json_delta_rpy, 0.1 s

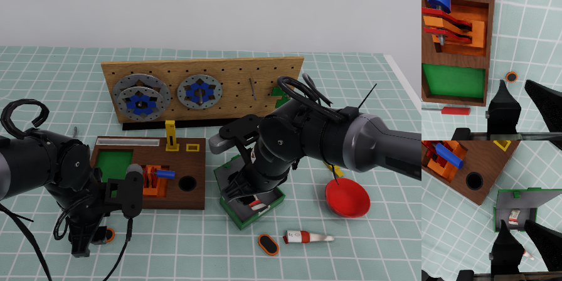R 310 -52 72, 19 12 -97, 55 -83 0, 43. L 247 211 40, 2 -2 -100, -100 -9 -2, 44. Camera 34 32 551, 63 -2 -78, 0 -100 3

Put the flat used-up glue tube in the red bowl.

{"right": {"position": {"x": -0.3, "y": -2.1, "z": -2.7}, "rotation": {"roll": -0.3, "pitch": 0.3, "yaw": -0.4}}}
